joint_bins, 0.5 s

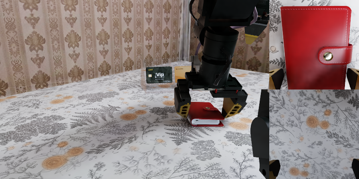R joints 16 82 72 -69 -1 -4, 266 -226 171, 17 7 -98, 34 -94 -1, 94. L joints -43 93 47 -30 0 1, 223 96 25, 18 -16 -97, -69 -72 -1, 85. Camera -8 536 228, 69 -65 -30, -69 -73 0

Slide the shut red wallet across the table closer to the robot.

128 128 128 128 128 128 255 129 129 128 128 128 130 215
